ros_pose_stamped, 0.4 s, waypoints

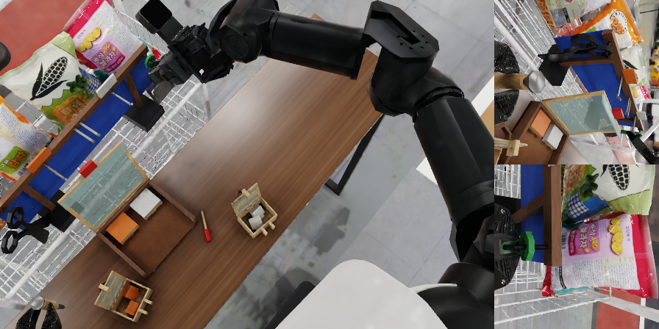R 702 -267 181, 64 8 -76, 12 -99 1, 14. L 502 234 161, 62 -65 -44, -73 -69 -1, 18. Camera 169 43 1054, 24 -29 -93, -76 -65 0
right_pose: {position: {x: 0.7019, y: -0.2670, z: 0.1809}, orientation: {x: -0.937, y: -0.060, z: -0.344, w: 0.019}}
right_gripper: {position: 0.0140}
left_pose: {position: {x: 0.5016, y: 0.2340, z: 0.1612}, orientation: {x: 0.777, y: -0.338, z: 0.488, w: 0.207}}
left_gripper: {position: 0.0177}

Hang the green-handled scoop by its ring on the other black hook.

right_pose: {position: {x: 0.7025, y: -0.2669, z: 0.1814}, orientation: {x: -0.937, y: -0.059, z: -0.345, w: 0.019}}
right_gripper: {position: 0.0462}
left_pose: {position: {x: 0.5015, y: 0.2338, z: 0.1613}, orientation: {x: 0.777, y: -0.338, z: 0.488, w: 0.207}}
left_gripper: {position: 0.0000}
